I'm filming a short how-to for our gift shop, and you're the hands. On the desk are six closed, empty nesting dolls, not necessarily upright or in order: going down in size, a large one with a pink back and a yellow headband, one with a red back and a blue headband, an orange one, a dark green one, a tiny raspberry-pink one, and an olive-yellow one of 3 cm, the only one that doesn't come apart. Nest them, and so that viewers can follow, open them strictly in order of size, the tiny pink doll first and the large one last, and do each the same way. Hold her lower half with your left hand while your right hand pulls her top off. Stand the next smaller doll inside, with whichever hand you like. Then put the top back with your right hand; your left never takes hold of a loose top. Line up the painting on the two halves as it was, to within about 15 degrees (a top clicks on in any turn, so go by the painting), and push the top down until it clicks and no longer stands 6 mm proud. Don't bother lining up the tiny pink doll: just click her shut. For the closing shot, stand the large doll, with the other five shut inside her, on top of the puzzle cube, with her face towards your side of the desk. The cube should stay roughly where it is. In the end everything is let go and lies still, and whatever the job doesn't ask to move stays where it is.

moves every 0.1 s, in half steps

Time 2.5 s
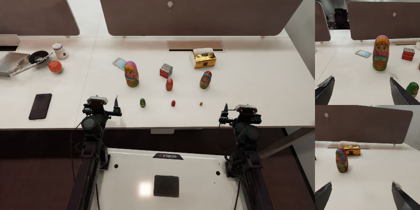C559 R593678357509508599599494492087 L442677365508506600600502492088

R501494524498496500460
R502490548496492500460
R491470572498472502469
R482452587500456502488
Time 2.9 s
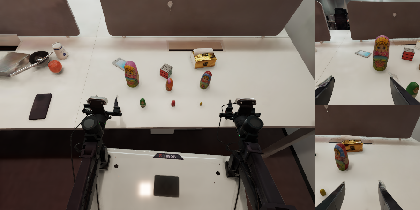C559 R594681364504517598600494497047 L442677365508506600600502492088

R451468556496442500500
R425490520492436498500
R405520491484436497500
R399534481482440495500
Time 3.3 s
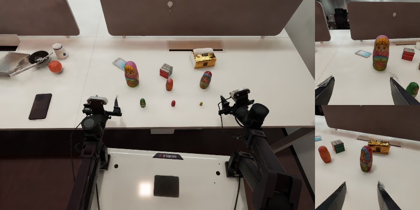C559 R581680370464525590593497538044 L442677365508506600600502492088

R391540481484444493500
R391540485486446491500
R394540495488448491500
R394538503487450489500
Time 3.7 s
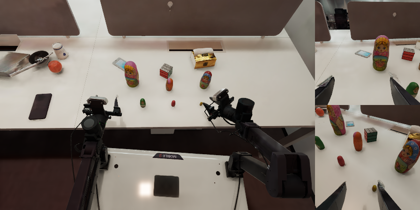C559 R560689368437537568574500568044 L442677365508506600600502492088

R395536513489450488500
R397534519491448488500
R405538525491446486500
R413538530493446484500
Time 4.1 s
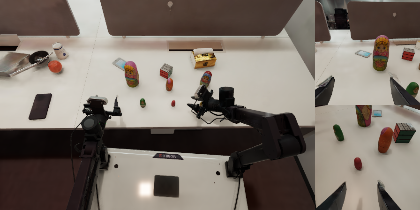C559 R542697373423547542548500588044 L442677365508506600600502492088

R431534525493450486500
R447534515493454488500
R464528504496470492500
R474524497498484496500
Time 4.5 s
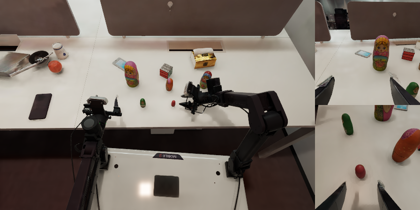C559 R533703377419554523528501596044 L442677365508506600600502492088

R486510495500492500500
R492500498
R498494500
R498494500
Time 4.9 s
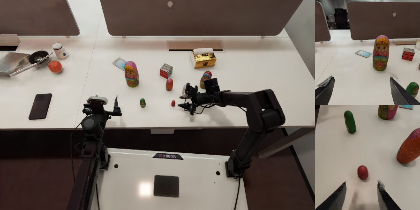C559 R531704377419555520524501597044 L442677365508506600600502492088

R498494500
R498494500
R498494500
R498496500
R498496500
R498496498
R498496498
R498496498
R498496498
R492500500
R484502503
R474510505
R466516508
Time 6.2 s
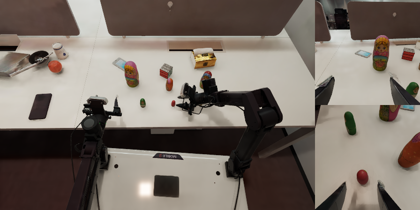C559 R528706377418554519523501597044 L442677365508506600600502492088

R466518510
R471518511
R479512511
R486508509
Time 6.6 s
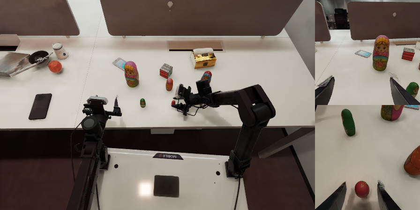C559 R523709378418554519523501597044 L442677365508506600600502492088

R492502506
R498500504
hold
hold
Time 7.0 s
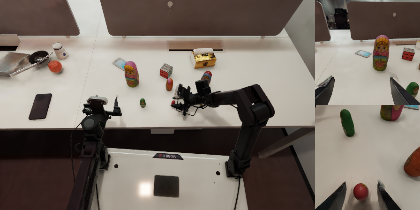C559 R523709379418554519523501597044 L442677365508506600600502492088

R500500502500502500463
R500500502500502500463
R500500502500502500477
R500500500498502500489
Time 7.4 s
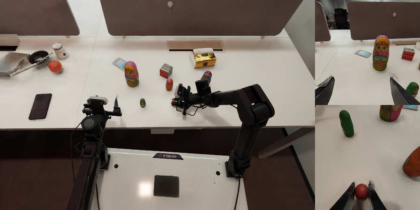C559 R523709379418554520524500597018 L442677365508506600600502492088

R500502500498500500489
R500502500500500498490
hold
hold
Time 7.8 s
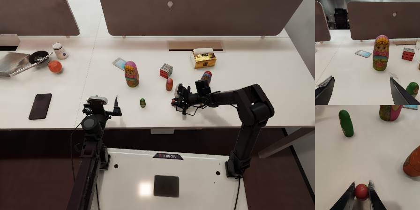C559 R522709379418554520524501597017 L442677365508506600600502492088

hold
hold
R500480500 L503494526500504500460
R502460500 L504488552498506500460
R523446511500490502490 L530466573500524500471
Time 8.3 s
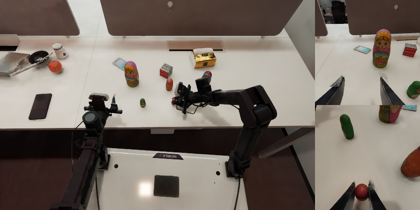C559 R523705380418555519523501597017 L443680371510514599599501489052

R545444520500482502490 L552442582504538500490
R549486514498478502490 L592452540502548502500
R534526502498478502490 L618474492498550502500
R514544491496484500490 L633502466492546504500
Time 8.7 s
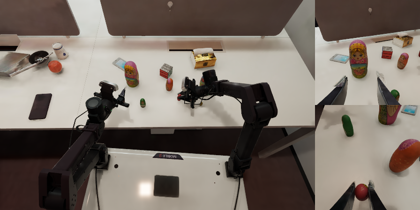C559 R530704383417555511514501599017 L461674376539515591592501461047

R504532492498492502490 L632520464490538504500
R498508498 L629526474492532506500
L627524484494528504500
R498498496 L628526494498528502500
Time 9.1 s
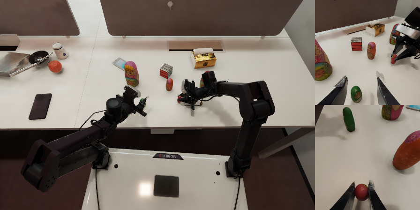C559 R531707383417555509512501599017 L487682370559525577579501439047

R498498496 L626530502500528500500
R498498496 L621542512500528500500
R498498496 L617550518500530500500
R498498496 L603566523500530500500
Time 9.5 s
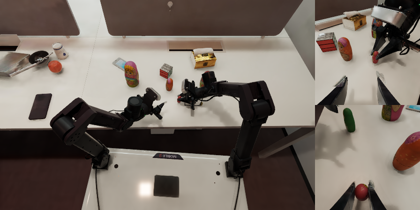C559 R530706383417555509511501599017 L509694372570531564567500426047

R500500496 L593578524500532500500
L569574523502528500500
L553566519504526498500
L535542516504516498500
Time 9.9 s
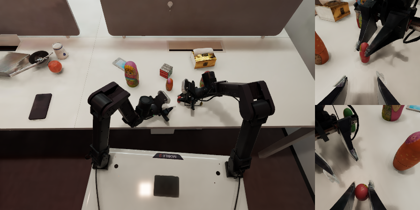C559 R530706383417554509511501599017 L520711377579534551554499416047

L527524511504508498500
L516502505504504496500
L508498502
L504494500
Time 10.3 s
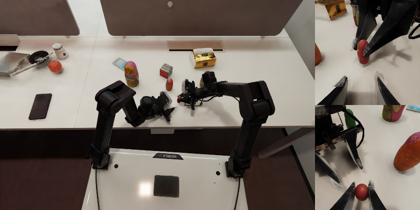C559 R530706383416554509511501599017 L523713378580533549553500415047

L502494500
L502494500
L502494500
L502494500
L502494500
L502494500
L502496500
